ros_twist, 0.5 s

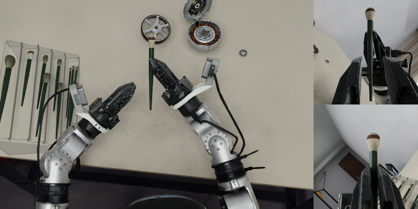R 404 -3 224, 69 59 42, 63 -20 -75, 10. L 362 50 199, 57 -76 31, -66 -19 73, 25. Camera 0 4 849, 44 -1 -90, -7 -100 -2

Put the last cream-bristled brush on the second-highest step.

right_twist: {linear: {x: -0.001, y: 0.000, z: 0.000}, angular: {x: 0.00, y: 0.00, z: 0.00}}
right_gripper: {position: 0.000}
left_twist: {linear: {x: 0.001, y: 0.000, z: 0.000}, angular: {x: 0.00, y: 0.00, z: 0.00}}
left_gripper: {position: 0.026}
